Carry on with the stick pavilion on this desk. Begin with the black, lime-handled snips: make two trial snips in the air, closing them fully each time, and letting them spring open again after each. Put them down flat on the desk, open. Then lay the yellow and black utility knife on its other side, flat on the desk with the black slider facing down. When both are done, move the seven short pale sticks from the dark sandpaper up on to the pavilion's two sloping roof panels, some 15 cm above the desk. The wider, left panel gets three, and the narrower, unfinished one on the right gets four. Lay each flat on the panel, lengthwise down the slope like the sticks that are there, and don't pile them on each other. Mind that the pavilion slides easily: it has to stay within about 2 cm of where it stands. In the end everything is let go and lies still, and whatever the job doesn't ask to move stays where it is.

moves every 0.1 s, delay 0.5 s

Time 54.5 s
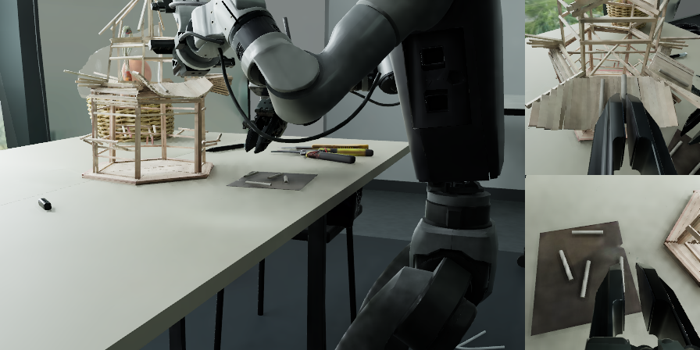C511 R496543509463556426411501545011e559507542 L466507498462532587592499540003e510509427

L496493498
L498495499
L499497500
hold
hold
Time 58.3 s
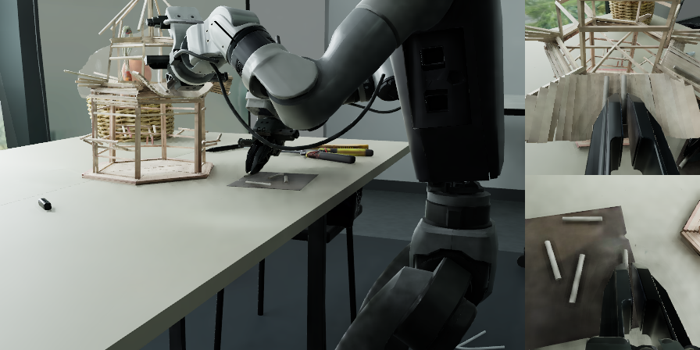C511 R495549507463556426410500544003e557509539 L463512500461531587591500541012e510511429

R513439515491530505497 L534492452493484496500
R515428517489541509497 L544516458490477493500
R510422514489546512497 L545537468487473492500
R497422514492548514497 L538560488485471489500e541535526
R486424515495548514497 L530566502485471489500
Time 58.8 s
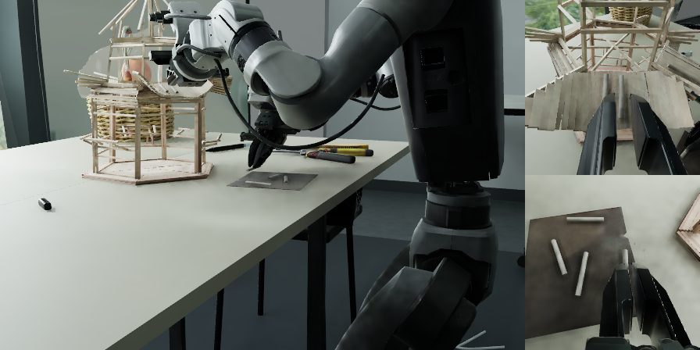C511 R497544510459557429413500550003e562508541 L466509495458532585590499544011e513513428

R467450510497542511497 L530564519489475489500
R455477506498535506497 L530560524491478491500
R457502504499522500497 L527542519493488496500e530507506
R466514503500510497497 L526527517497496499500
R482514507502505497497 L518511511
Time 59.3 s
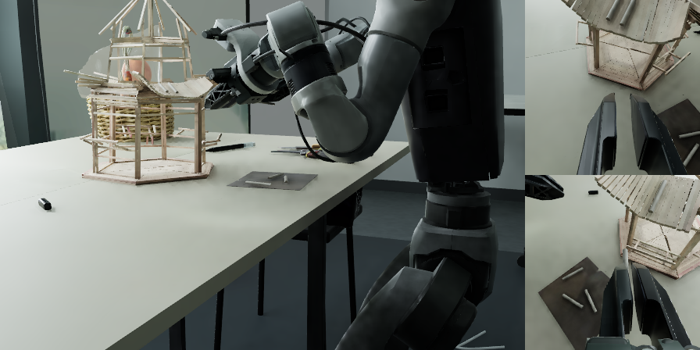C511 R496512517412536468466500594003e574508542 L483525484435552556564497577011e527524432

R491507503 L511506507
R498502501 L506503504
L506503503
L506503503
L506503503
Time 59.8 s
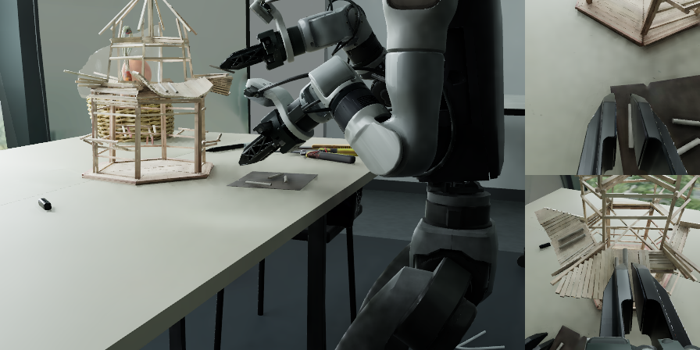C511 R481507518405531496496501600003e557513535 L492542490429560537546499589011e541529438

L505503502
L503502501
hold
hold
hold
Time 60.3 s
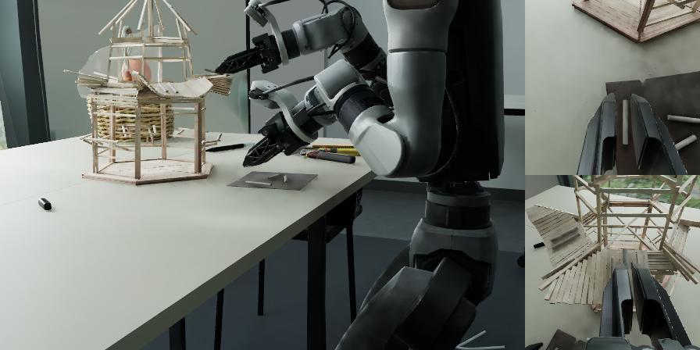C511 R480508519405531497497501600003e556512535 L493542491429560538547499589011e542529438

R498503499 L500504500500500500505
R496506499 L500507500500500500505
R495510499 L500511500
R495513500 L499512500
R497512500 L499511500
R498510500 L499509500
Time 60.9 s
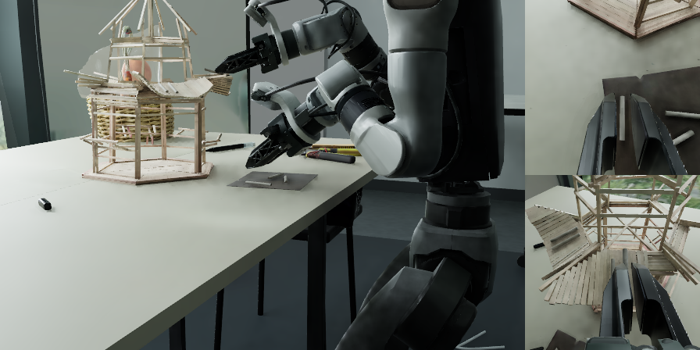C511 R480508518405531497497501600003e557513535 L494543491430561538547499588013e542529437

R499507500 L499506500
R500506501 L499504500
R500504501 L499502500
R501502501
hold
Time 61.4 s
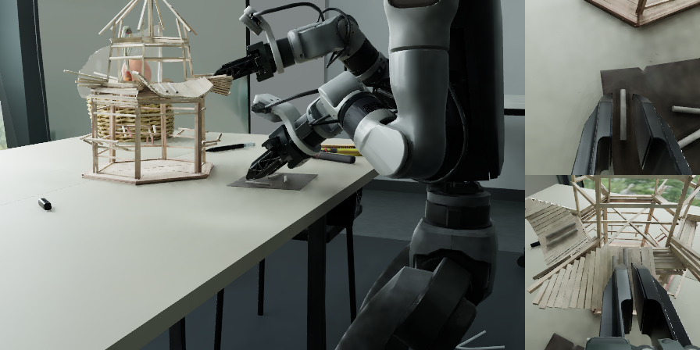C511 R478511518405531497497500600003e557514534 L494548491430561538547499588015e543529435

hold
L499500498
hold
hold
hold
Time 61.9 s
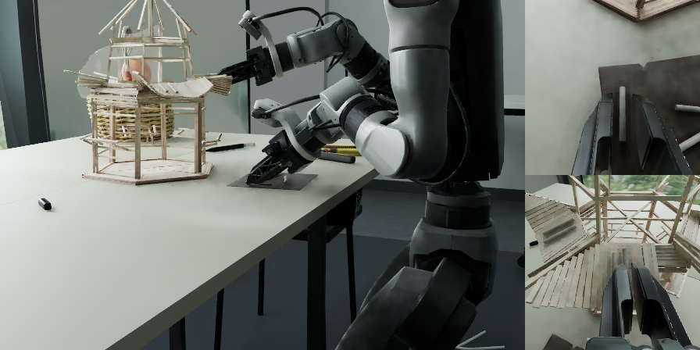C511 R478513518405531496497501600003e558514534 L494549491430561538547499588015e543529434

hold
R500500501500500500514 L500499500500499500484
R500500500500500500508 L500499500500499500484
R500500500500500500505 L500499501500500500494
hold
hold
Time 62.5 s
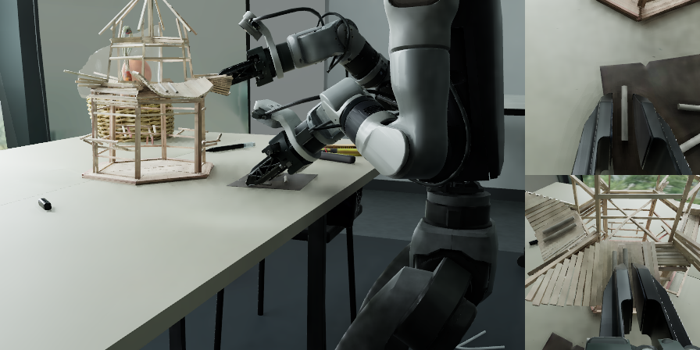C511 R478513518405531497497500600003e558514534 L494549491430561538547499588015e543529434

hold
R508494500 L497491499
R516489500 L493483498
R534497499 L485468490502505502497
R548508499 L479459483502510504497
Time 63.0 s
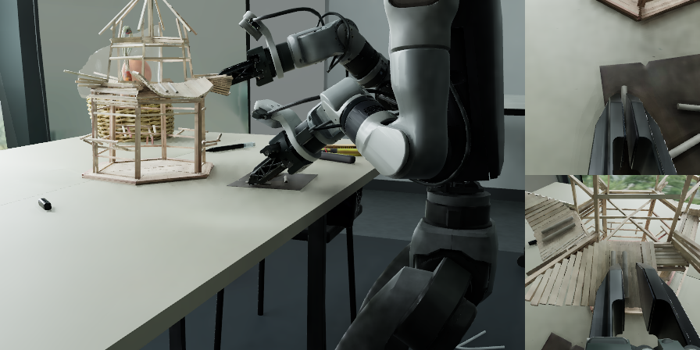C511 R478513518405531497497500600011e559514534 L494549491430561538547499588003e542529434

R547524495500489498500 L475452477504515507497
R537530489500477498500 L475452476505518508497
R524530487503462495500 L474452477506520508497
R518527483505451493500 L474450481508522508497e466462451
R516525480508445490500 L474447491510522507497e469459459
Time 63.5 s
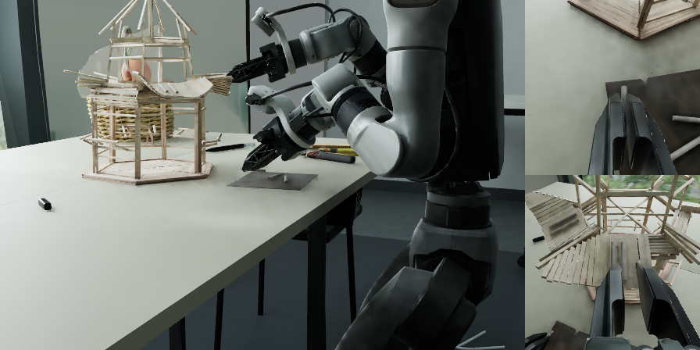C511 R489514519406534498498501600011e565514536 L489540489430558542551499586003e538527433

R518526479509443488500 L473445500511520506497
R519528477511443488500 L475448521513519505497
R521531477513444489500 L475456531511516505497
R520534477514448491500 L476476541508512503497
R519536478515451493500 L475492544505509502497
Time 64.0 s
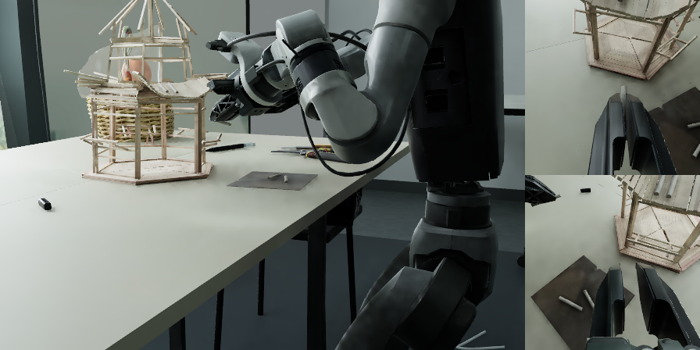C511 R501526513425543450444499583011e578508542 L479520480442547567576503565003e523518422

R514534485511469496500 L479503534503504500497
R509530493507485497500 L480504522
R505518500503496499500 L486501508
R501508500 L489496501501497501497
R500502501 L492494497501497502497
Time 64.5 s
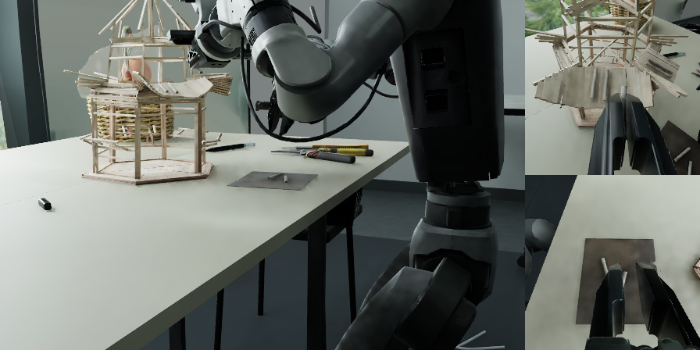C511 R507535501488560421401498514011e561503544 L471504497461532587591499541003e511507423

L492493497502497502497
L493492497502498501497
L493492497
L494494497
L495496498
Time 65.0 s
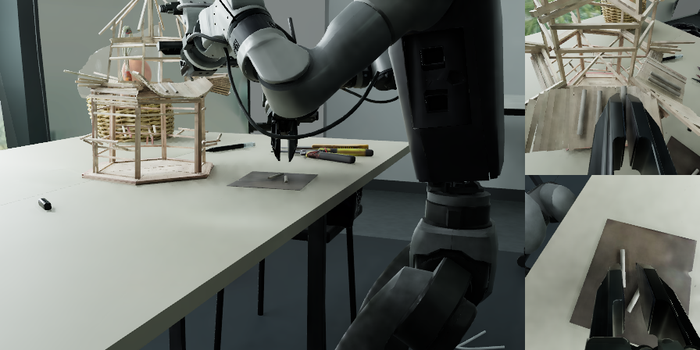C511 R510543500499565424400499500011e555505541 L469507503463532587592499539003e508507429

L497497499
L498498499
hold
hold
hold
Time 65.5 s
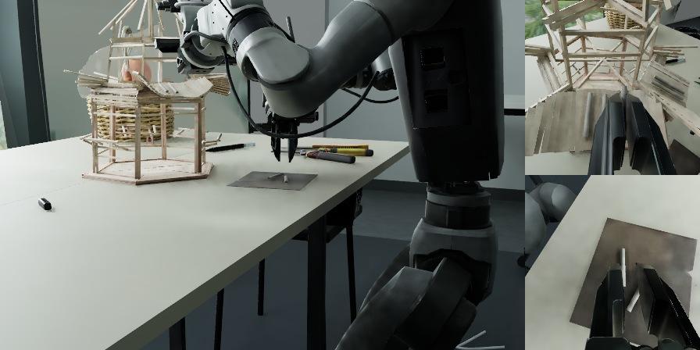C511 R510543500500565424400500500011e555505541 L467505503461531587591499541003e508507429

hold
R500504497 L500505503
R500509493 L499509506
R500514492 L499515507
R501517494 L499519507
R502515497 L500516505
R502511499 L501512504
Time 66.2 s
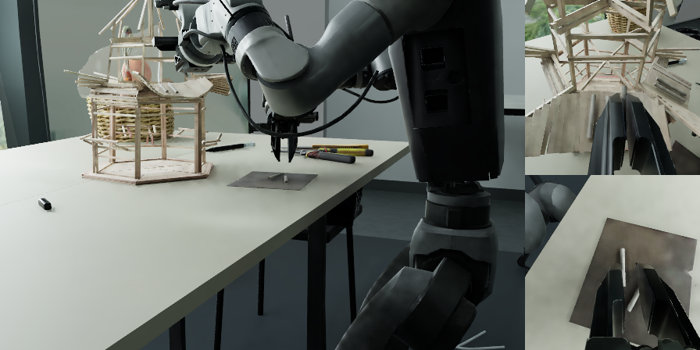C511 R510543499500565424400500500011e555505541 L466505502461530587591499541003e508507429

R502506500 L502508502
R501504500 L502505502
R502502500 L502504501
R502502500 L502503501
R502502500 L502503501
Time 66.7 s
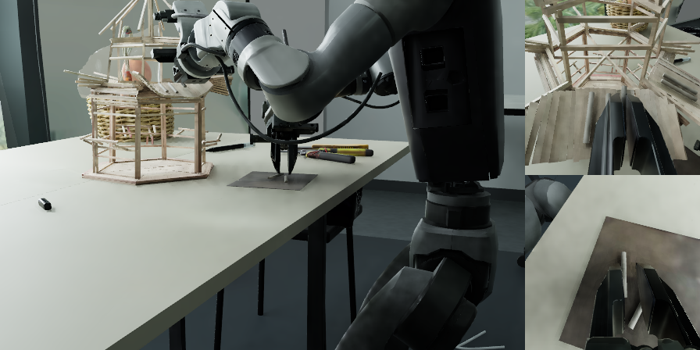C511 R509548497500565424400499500011e554507539 L465510504460530587591499542003e508509430

R501502501 L502503501
L502503501
L501502501
hold
hold
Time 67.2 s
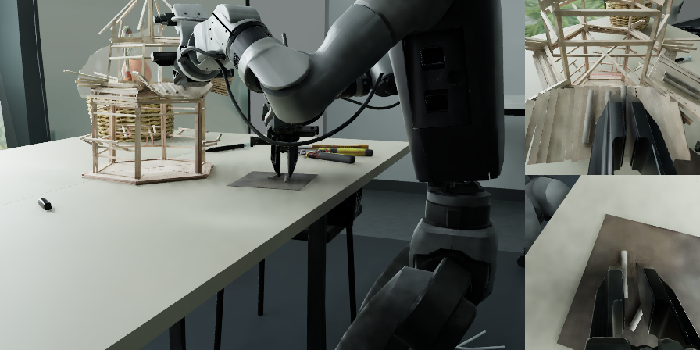C511 R510548497500565424400499500011e554508539 L465510505461530587591499542003e509509430

hold
hold
R501500500500501499488 L500500500500500500514
R500500500500501500488 L500500500500500500508
R500499500 L500500500500500500505
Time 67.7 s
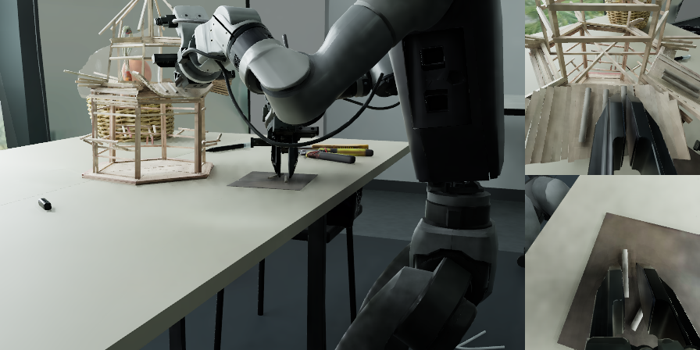C511 R510549497500565424400500500011e555508539 L466511505461531587591499541003e509509430

hold
R500488503499502500500 L502498497
R500477505499503500497 L503495494
R498456510495519501497 L506489487
R497441512492532501497 L507484482
R494432517490546504497e545478522 L507483477
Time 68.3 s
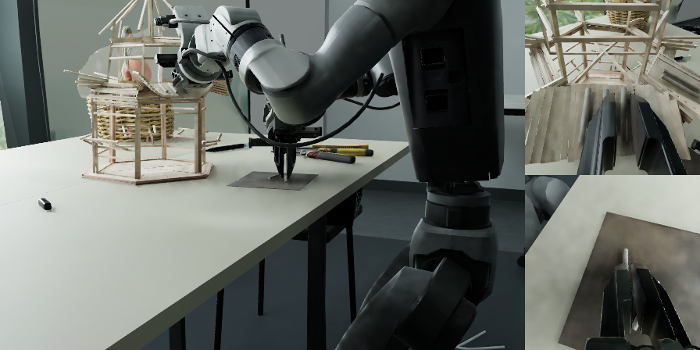C511 R510549497500565424400500500003e556507540 L466511505461531587591499541011e509509429

R491431516489550506497e541483514 L507484476
R486437521489554507497 L506486474
R480441525490555508497 L506487474
R472451534493555509497 L510487478
R468461539495553508497 L513486482
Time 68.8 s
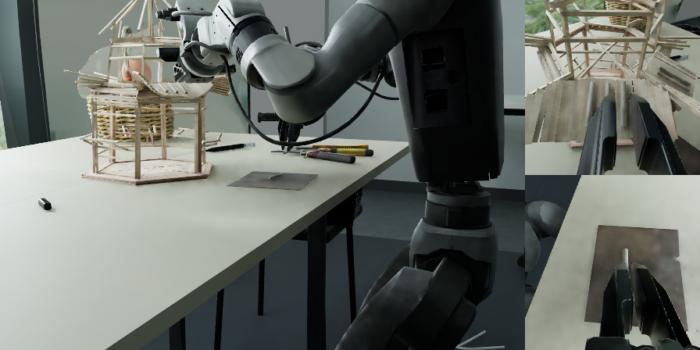C511 R509533503473561426406500534003e564504545 L468508499461531587591499541011e510508426

R458477536497546506497 L513488489
R450490531497540504497 L510491494
R456504518498525501497 L506496497
R465511510500512499497 L503499498
R481509508502505499497 L501501498
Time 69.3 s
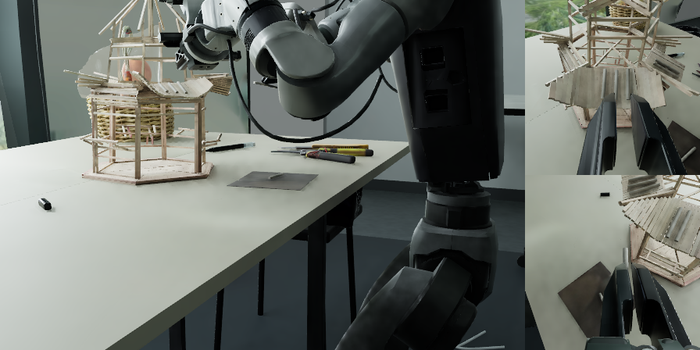C511 R497509514417544466462500593003e568504545 L471503489461531587591498541011e512506419

R491504504 L500501498
R498501502
hold
hold
hold
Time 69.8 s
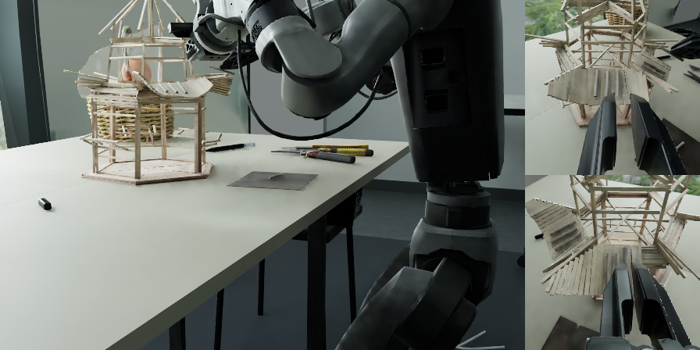C511 R480507521409541496496501600003e555507540 L474501488461530587591499541011e513506417

hold
R497504500
R494508500
R493512500
R494514500
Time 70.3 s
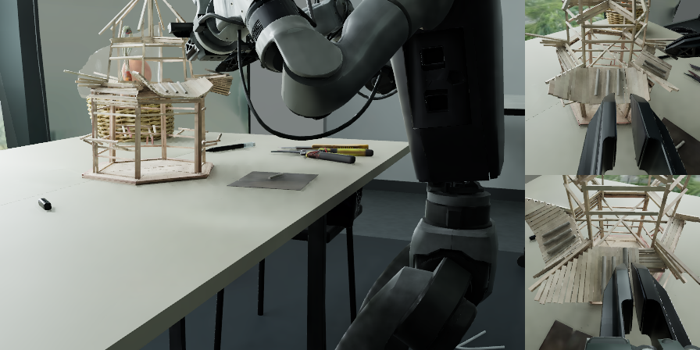C511 R480507521409540497496501600003e554507539 L474501488461530587591499541011e513506417

R496511500
R498507500
R499503500
hold
hold
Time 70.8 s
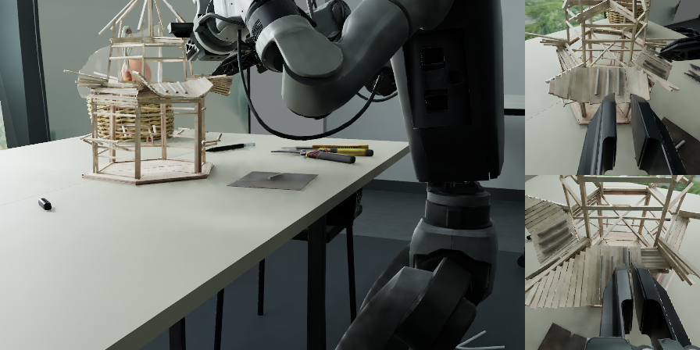C511 R478511521409541497497501600003e554508539 L474501488461530587591499541011e513506417

hold
R500500499499500499514
R500500499499500499508
R500500500499500499505
hold
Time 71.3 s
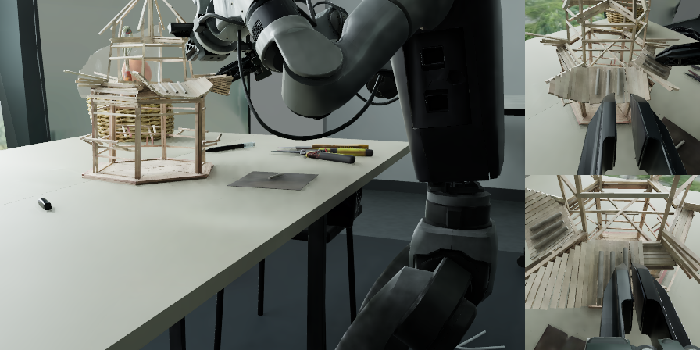C511 R478513521409540497497501600003e555509538 L474501488461530587591499541011e513506417

hold
hold
hold
hold
R509492500
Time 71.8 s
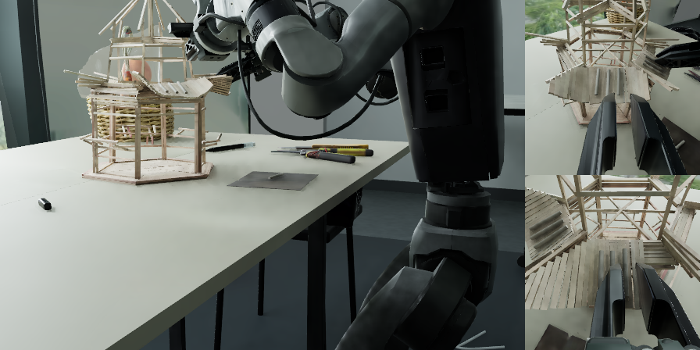C511 R478513521409541497497501600011e555509538 L474501488461530587591499541011e513506417

R519486500
R542497500
R559514500
R556531491502482497500
R541535481503465495500
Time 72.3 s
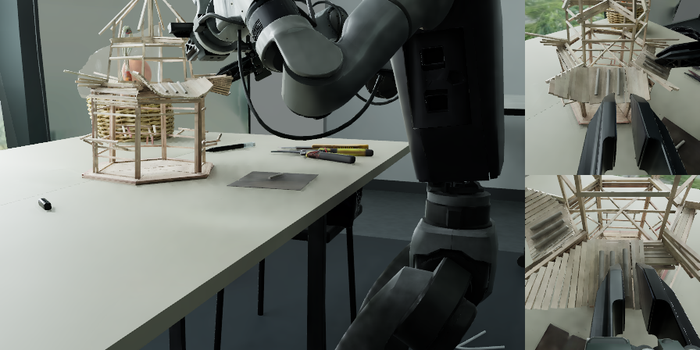C511 R478513521409542497497502600011e558509539 L474501488461530587591499541011e513506417

R527538478507451491500
R521540472508443488500
R517545468510444487500
R517551468512448487500
R514549476509466490500
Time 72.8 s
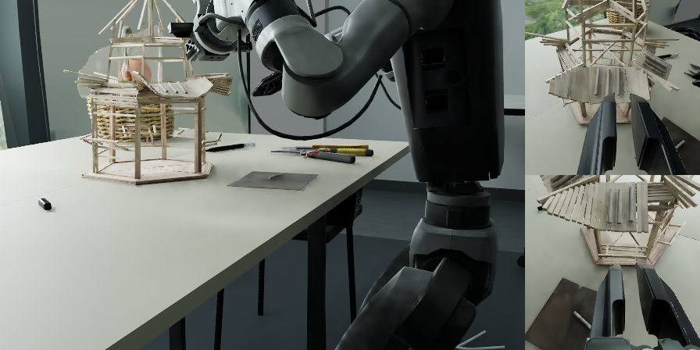C511 R499521519414547481480502598011e572510541 L474501488461530587591499541011e513506417

R510543486506481493500
R506527495502493496500
R503513499501498499500
R502504501
R502502500
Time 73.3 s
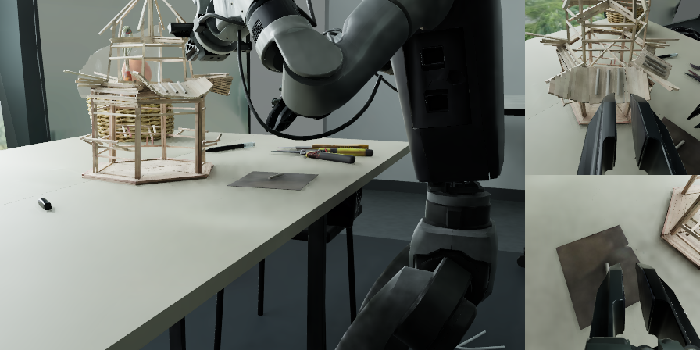C511 R505536507455562436418499557011e571503546 L474501488461530587591499541011e513506417

R501501500
R501501500
R501502500
hold
hold
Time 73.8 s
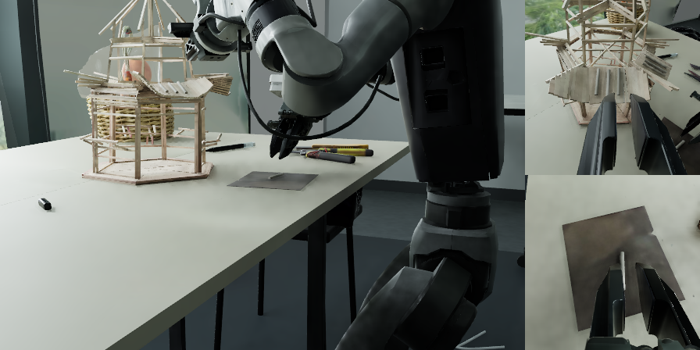C511 R506542505460564434415501552011e568505545 L474501488461530587591499541011e513506417

hold
hold
R499505498
R498510496
R498514495
R498516496
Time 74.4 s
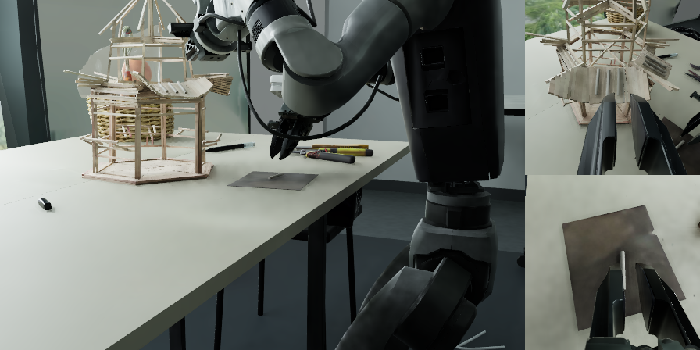C511 R506543505461564434415501552011e568505545 L474501488461530587591499541011e513506417

R499513498
R499510499
R500505500
R500503500
hold
hold
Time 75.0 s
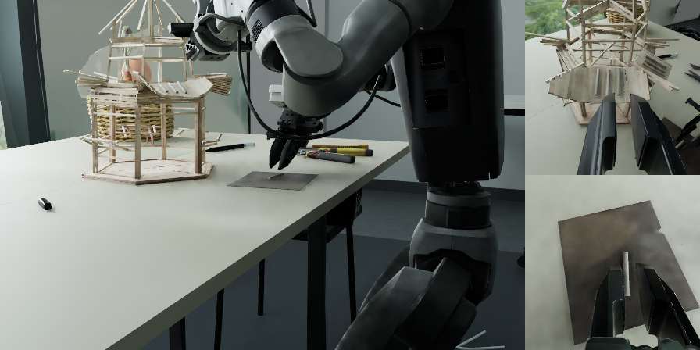C511 R506548503461564434415501552011e567507543 L474501488461530587591499541011e513506417

hold
hold
R500500500500500500489
R500500500500500500489
hold
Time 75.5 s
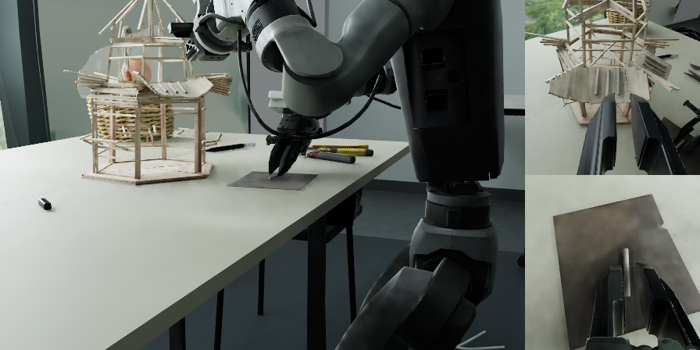C511 R506549504460564434415501552011e567508543 L474501488461530587591499541011e513506417

hold
R501488502500501500500
R502477505500503500497
R496453513496516503497
R490436518492527506497
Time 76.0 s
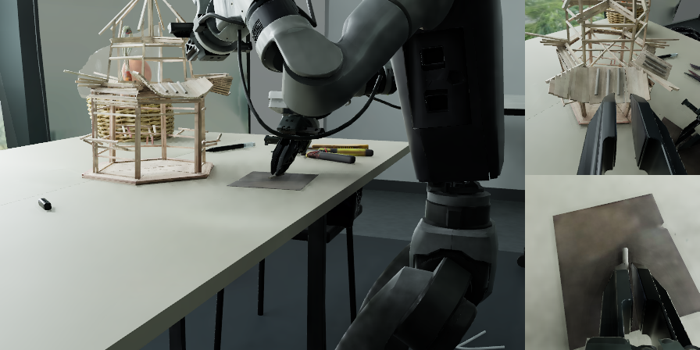C511 R506549504460564434415501552003e568507543 L474501488461530587591499541011e513506417

R485428523491538509497
R483427524491543510497
R481432530492545511497
R481437535494545511497
R469455535497539509497
R459473529498531506497
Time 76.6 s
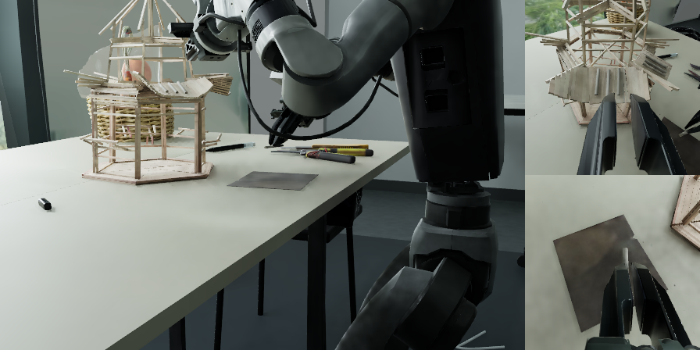C511 R503531510440558445433500574003e569505545 L474501488461530587591499541011e513506417

R460495520499519502497e474492496
R466506509500509500497e484493498
R481507506501503499497
R490503501
R497500500
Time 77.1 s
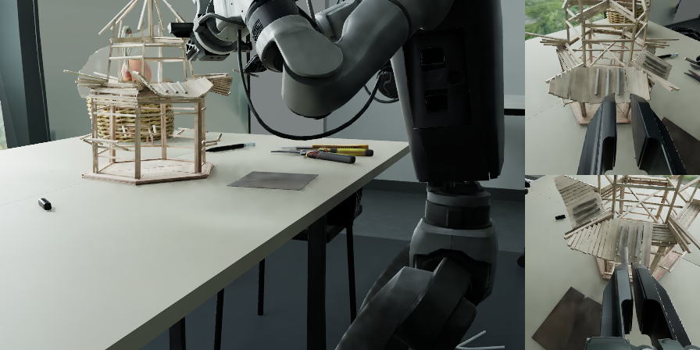C511 R488506522409540490489501599003e560509540 L474501488461530587591499541011e513506417

R499498500
R499498500
R499498500
hold
hold
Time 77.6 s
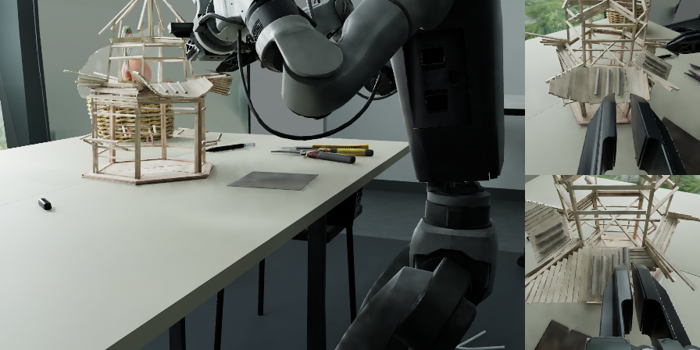C511 R480508524409541496497502600003e554507539 L474501488461530587591499541011e513506417

hold
R498504500
R496508500
R494512500
R495515500
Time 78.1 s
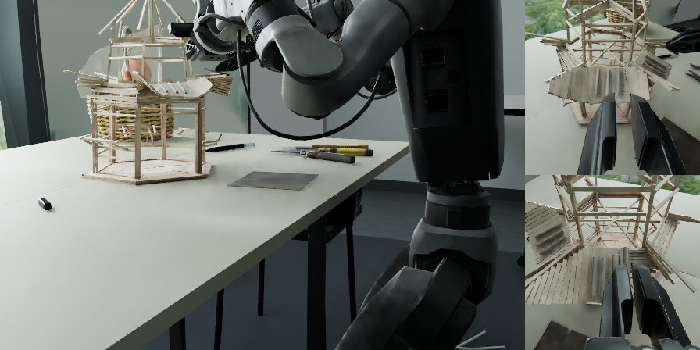C511 R480507524409541496496502600003e554507539 L474501488461530587591499541011e513506417

R496512499
R498509499
R499504499
R500503499
hold
hold
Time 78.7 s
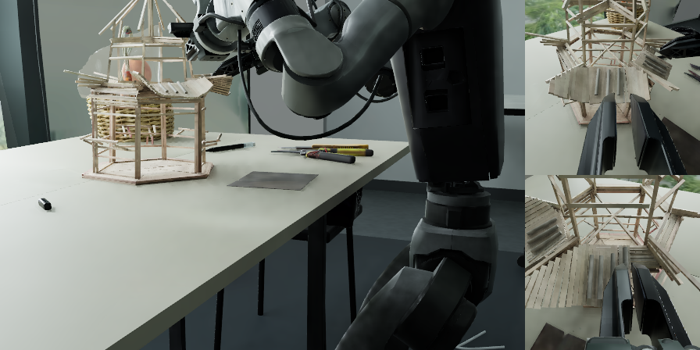C511 R478511524409541496496501600003e555508539 L474501488461530587591499541011e513506417

hold
hold
hold
hold
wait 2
R500500500500500500514
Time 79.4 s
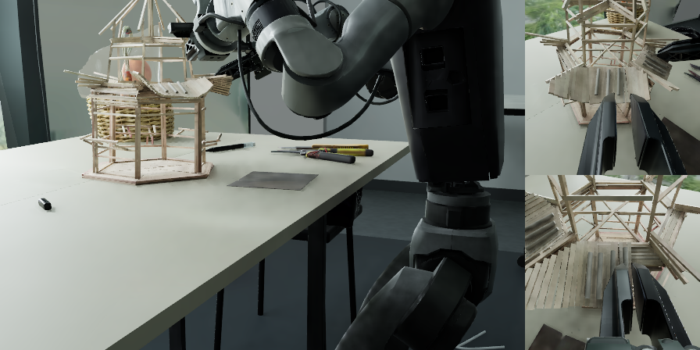C511 R478512524409541496496501600003e555509538 L474501488461530587591499541011e513506417

R500499500500500500508
R500499500500500500505
hold
hold
hold
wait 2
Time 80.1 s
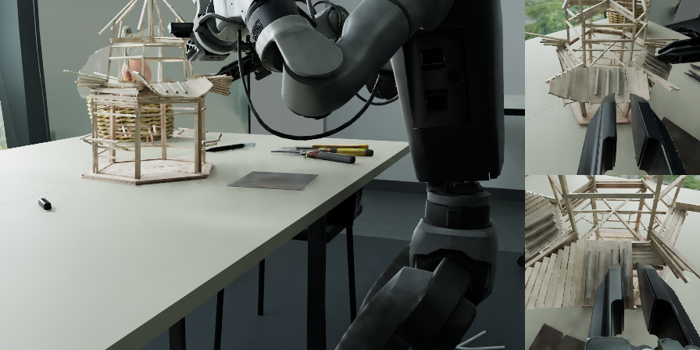C511 R478513524409541496496502600011e556509538 L474501488461530587591499541011e513506416

R509493500
R518487500
R538480497
R554478495
R548479496
R533482499
R515491501e516487513
R506498501e512492508
R501502500
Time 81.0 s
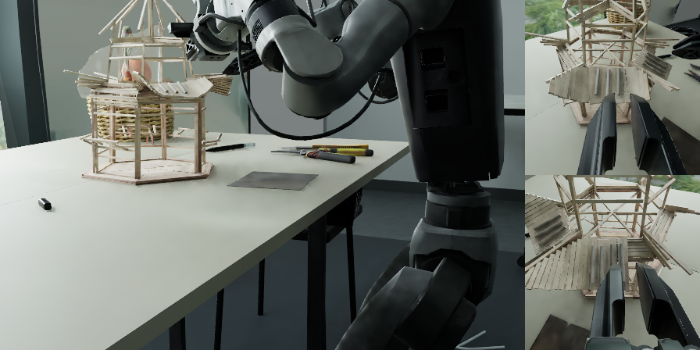C511 R488507524409541498498501600011e559508540 L474501488461530587591499541011e513506416

R500504498
R501505500
R501505501
R500503501
R500502501
